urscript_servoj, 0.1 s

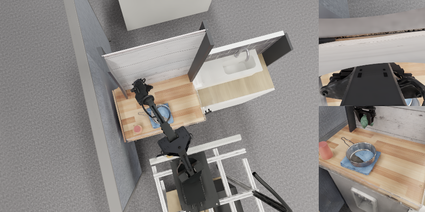R joints 18 29 -5 -4 59 22, 398 118 74, 16 -2 -99, -6 -100 1, 36. Camera 164 95 988, 15 -4 -99, -23 -97 0
servoj([0.3142, 0.5148, -0.0912, -0.0643, 1.0217, 0.3909])
rq_move(90)

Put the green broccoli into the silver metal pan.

servoj([0.3056, 0.3955, 0.0911, -0.0633, 0.9468, 0.3882])
rq_move(180)
